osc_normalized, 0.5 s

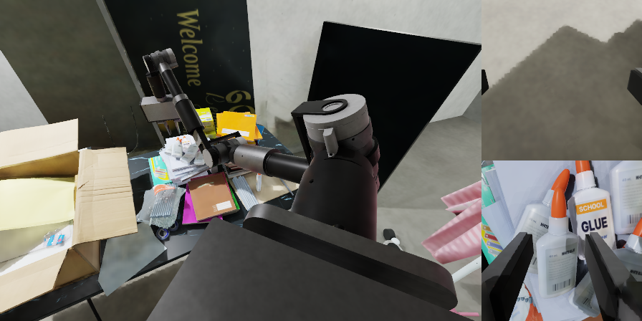R 672 -668 207, 4 -18 -98, -85 -52 6, 29. L 648 408 -288, 75 -1 -66, 0 -100 2, 82. Base. Head -66 41. Camera 97 -70 741, 31 -68 -66, -91 -42 0

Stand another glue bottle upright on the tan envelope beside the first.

[0.009, -0.037, -0.171, -0.052, -0.023, -0.023, 0.43, 0.000, 0.000, 0.000, 0.000, 0.000, 0.000, -1.00, 0.000, 0.000, 0.000, 0.000, 0.000]
